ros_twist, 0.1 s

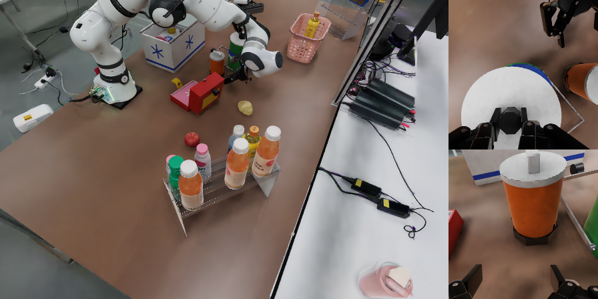R 414 -174 38, -73 11 -67, 23 97 -9, 84. L 398 26 182, 9 -6 -99, -58 -82 -1, 28. Camera 867 -1152 877, -24 54 -81, 88 47 5

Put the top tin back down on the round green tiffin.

right_twist: {linear: {x: -0.040, y: 0.032, z: -0.005}, angular: {x: 0.07, y: 0.18, z: 0.07}}
right_gripper: {position: 0.084}
left_twist: {linear: {x: 0.000, y: 0.000, z: 0.000}, angular: {x: -0.04, y: -0.02, z: 0.01}}
left_gripper: {position: 0.000}
